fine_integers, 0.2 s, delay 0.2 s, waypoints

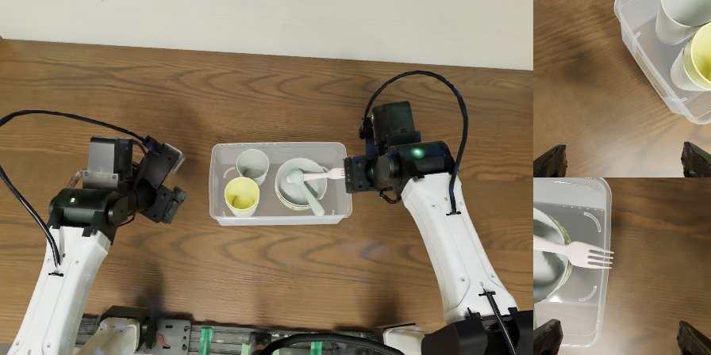R 330 -192 187, 30 3 -95, 17 -99 2, 70. L 273 205 190, 46 -24 -85, -46 -89 0, 70. Camera 23 6 907, 37 1 -93, 6 -100 2
33008,-19232,18708,-30904,-2649,-4789,7007,27317,20475,19005,28197,-6836,7970,6974

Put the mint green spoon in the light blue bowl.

33087,-18785,19202,-30631,-2894,-5011,7032,27342,20419,19032,28247,-6674,7923,7014
